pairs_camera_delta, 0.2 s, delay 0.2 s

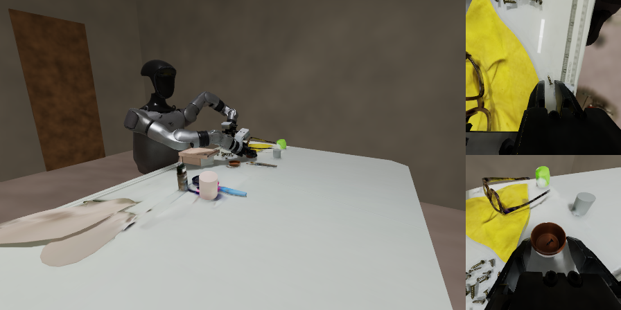R 83 -5 1082, 66 30 69, 65 22 -72, 56. L -23 -57 1278, -15 98 -10, -93 -11 36, 15. Camera 317, 0 -96 -28

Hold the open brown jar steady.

R: position x=-1 y=+0 z=+2 rotation rx=+0.0 ry=-0.1 rz=-0.1 grip=-14 | L: position x=-2 y=-2 z=+6 rotation rx=+0.2 ry=-0.7 rz=+0.4 grip=-1
